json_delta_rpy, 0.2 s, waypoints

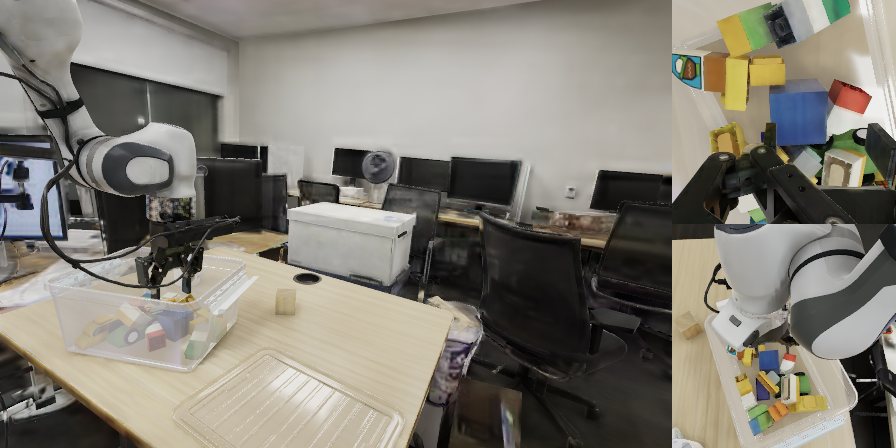R 441 53 101, -3 2 -100, -99 -12 3, 65. Camera 123 -577 433, 80 56 -24, 59 -81 7

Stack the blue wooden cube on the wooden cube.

{"arm": {"position": {"x": 8.8, "y": 3.1, "z": -0.9}, "rotation": {"roll": -0.6, "pitch": -1.7, "yaw": 2.4}, "grip": 0.76}}
